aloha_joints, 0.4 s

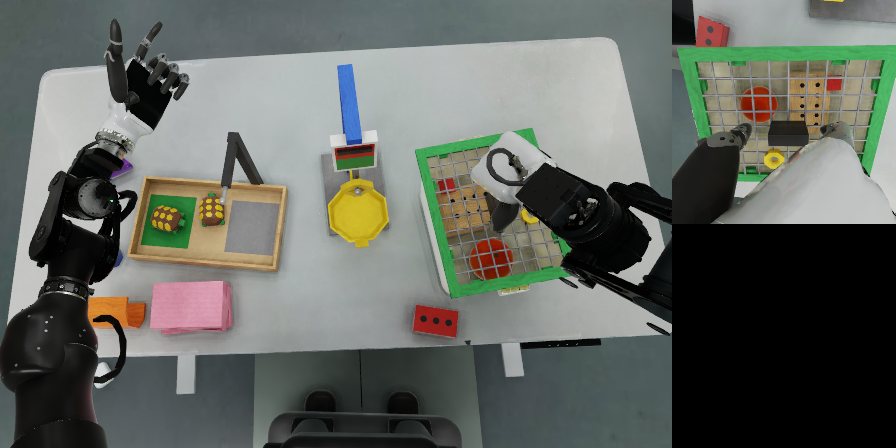R joints 104 -47 -20 103 -86 29 -15, 415 -205 140, -1 -8 -100, 98 18 -2, 62, tips 42 84 228, 51 165 223, 11 109 168, -6 123 161, -22 138 155. L joints -51 20 -50 -27 -4 -26 2, 639 285 235, 62 -51 60, 63 -14 -77, 94, tips -70 60 227, -75 178 213, -16 105 170, 1 120 164, 17 134 159. Camera 160 -10 869, 29 5 -96, 1 -100 -5
[-0.893, 0.341, -0.868, -0.464, -0.062, -0.456, 0.041, 1.00, -0.070, 0.060, 0.227, -0.075, 0.178, 0.213, -0.016, 0.105, 0.170, 0.001, 0.120, 0.164, 0.017, 0.134, 0.159, 1.823, -0.819, -0.355, 1.797, -1.507, 0.514, -0.259, 0.66, 0.042, 0.084, 0.228, 0.051, 0.165, 0.223, 0.011, 0.109, 0.168, -0.006, 0.123, 0.161, -0.022, 0.138, 0.155]

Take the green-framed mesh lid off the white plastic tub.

[-0.893, 0.341, -0.868, -0.464, -0.062, -0.456, 0.041, 1.00, -0.070, 0.060, 0.227, -0.075, 0.178, 0.213, -0.016, 0.105, 0.170, 0.001, 0.120, 0.164, 0.017, 0.134, 0.159, 1.860, -0.820, -0.376, 1.800, -1.542, 0.537, -0.253, 0.69, 0.042, 0.084, 0.228, 0.050, 0.164, 0.224, 0.011, 0.109, 0.168, -0.006, 0.123, 0.161, -0.022, 0.138, 0.155]
